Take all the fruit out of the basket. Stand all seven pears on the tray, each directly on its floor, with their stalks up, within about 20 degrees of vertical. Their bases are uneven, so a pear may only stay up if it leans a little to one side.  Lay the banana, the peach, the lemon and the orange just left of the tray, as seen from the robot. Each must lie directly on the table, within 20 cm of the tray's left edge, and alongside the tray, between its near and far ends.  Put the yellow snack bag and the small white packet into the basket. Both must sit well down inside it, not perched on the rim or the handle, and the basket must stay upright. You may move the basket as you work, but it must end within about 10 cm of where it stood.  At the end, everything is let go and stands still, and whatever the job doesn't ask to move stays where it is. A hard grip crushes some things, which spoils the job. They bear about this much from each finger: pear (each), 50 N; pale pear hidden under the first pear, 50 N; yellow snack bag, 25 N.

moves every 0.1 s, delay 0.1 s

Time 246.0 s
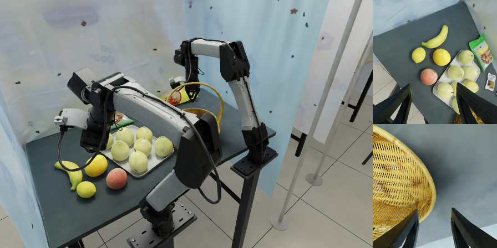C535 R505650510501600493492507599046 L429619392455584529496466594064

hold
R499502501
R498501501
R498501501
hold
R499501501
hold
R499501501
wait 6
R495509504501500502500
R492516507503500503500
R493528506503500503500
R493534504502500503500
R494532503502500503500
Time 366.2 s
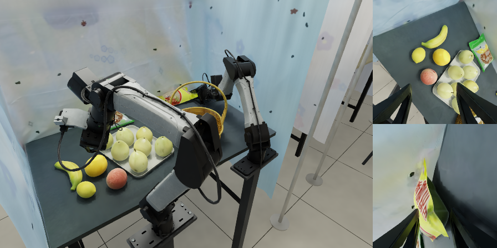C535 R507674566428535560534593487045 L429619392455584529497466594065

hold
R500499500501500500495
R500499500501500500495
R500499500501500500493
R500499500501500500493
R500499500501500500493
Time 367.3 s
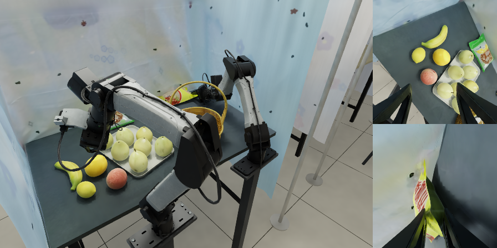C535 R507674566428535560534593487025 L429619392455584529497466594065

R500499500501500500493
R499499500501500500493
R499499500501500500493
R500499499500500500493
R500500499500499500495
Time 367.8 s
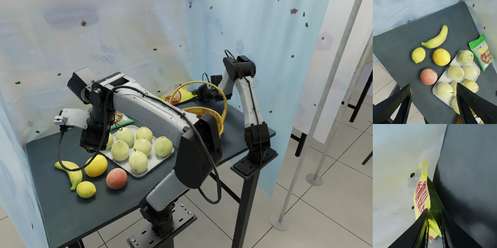C535 R507674566428534561534593487019 L429619392455584529497466594065

R499500499500499500507
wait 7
R500500499
R500498500
R499497500
R499495500
R498492501
R497489501
R497486502
R496481503
R496477503
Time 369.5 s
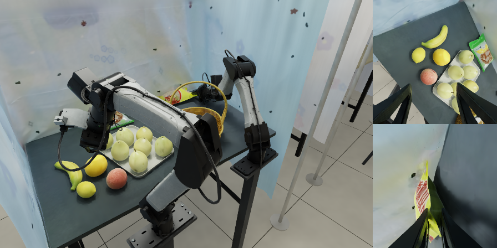C535 R507673566428534561534593488019 L429619392455584529497466594065

R496473502
R497468501
R498464498
R500461496
R502460491
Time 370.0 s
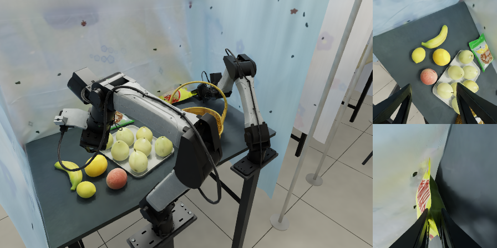C535 R506671566428536559535593485018 L429619392455584529497466594065

R505461486502501501507
R507463480
R508463478
R508462478503501501507
R508461480503501501500
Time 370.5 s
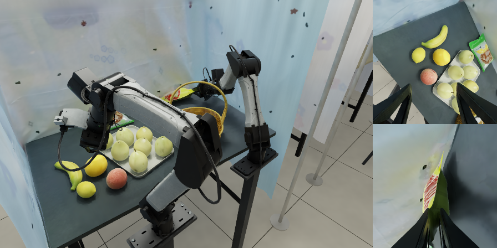C535 R508664559428537559535592485015 L429619392455584529497466594065

R506461483503501501500
R506462485504501501507
R505465489504501501500
R504468492504501501500
R503473496504501501500
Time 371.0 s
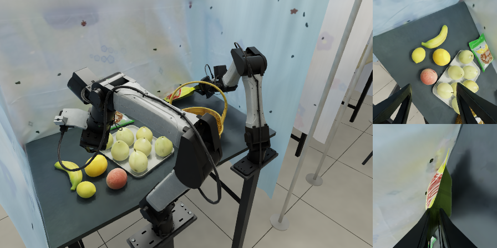C535 R510657554428537559535592484014 L429619392455584529497466594065

R502476497504501501500
R502478497504501501500
R502478497504500501507
R502477498504500501500
R501476498504500501500
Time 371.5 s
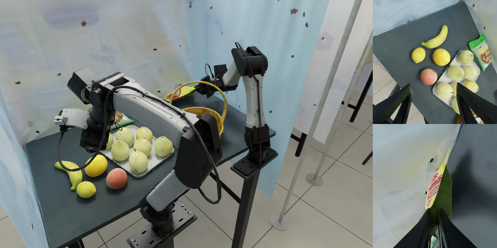C535 R510657553429538559536592484013 L429619392455584529497466594065

R501477499505500502500
R501484500504500501500
R501494500
hold
hold
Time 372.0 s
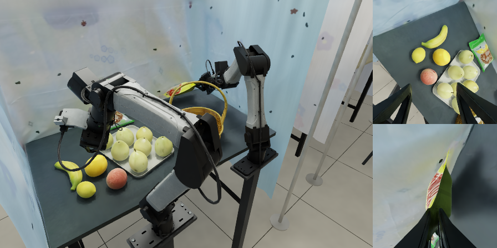C535 R510651553428535560535593487013 L429619392455584529497466594065

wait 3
R499500494499496499500
R499501488499492497500
R499499478497486496500
R499496470495481495500
R505487466495477495500
R509479465495475494500
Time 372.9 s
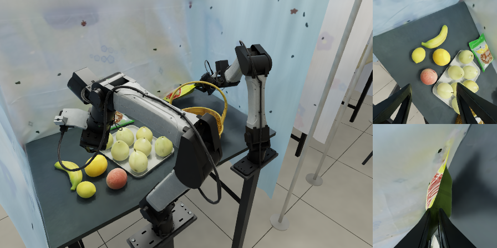C535 R510651547423539551540591490013 L429619392455584529497466594065

R512470466496476495500
R513464465497477495500
R514462459496480496500
R515463454495482496500
R515458451494484496500
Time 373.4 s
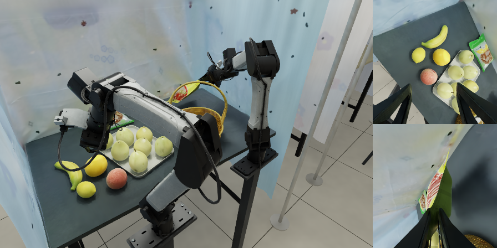C535 R516639538418546533549587502013 L429619392455584529497466594065

R514453451493486496500
R514449450494487496500
R514450448494488495500
R516458444495486493500
R517466442496484491500
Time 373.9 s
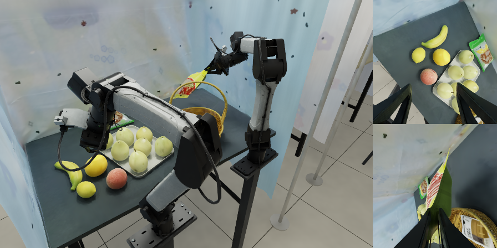C535 R522619525418553524556582513013 L429619392455584529497466594065

R517487445499480488500
R518506448500477485500
R510524455500474486500
R502532462499472489500
R490534468496472495500
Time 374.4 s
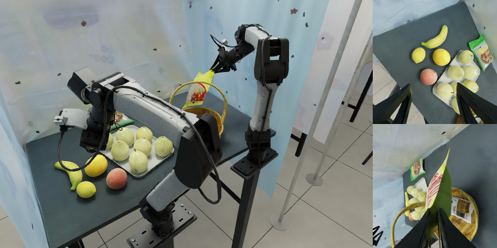C535 R527616511424564511563569536013 L429619392455584529497466594065

R481538471492474499500
R478535471487478503500
R480529471485482505500
R484520475485488505500
R486515476484491506500
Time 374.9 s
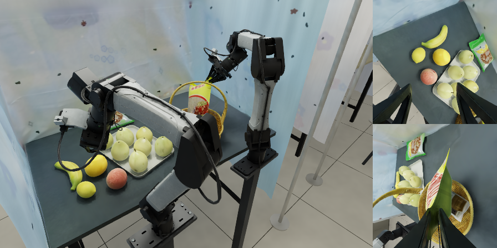C535 R522626506426567493553564555013 L429619392455584529497466594065

R489510478484494505500
R492507482484497505500
R494505483484498504500
R495505483484499504500
R495505484484499503500
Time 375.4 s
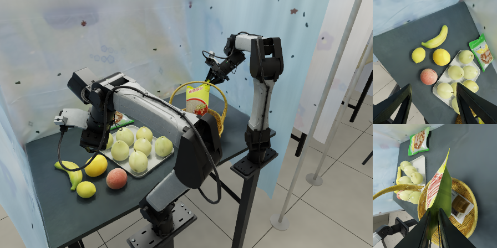C535 R520628504426566488549565558012 L429619392455584529497466594065

R495505484483499503500
R496504485485500502500
R498501486488500501500
R499498488492500501500
R500498491494500500500
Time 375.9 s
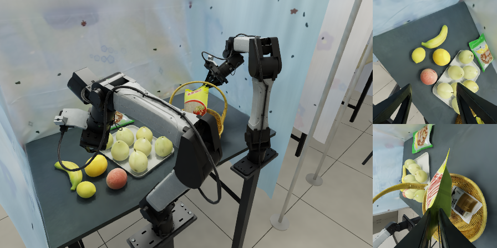C535 R518630502424562481546572552012 L429619392455584529497466594065

R501499495496500500500
R501500497
hold
hold
R501501502
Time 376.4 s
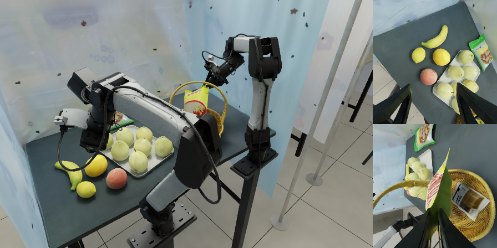C535 R518629499424561478546575548012 L429619392455584529497466594065

R500501502
hold
hold
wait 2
R502506500503501499500
R503512499505502499500
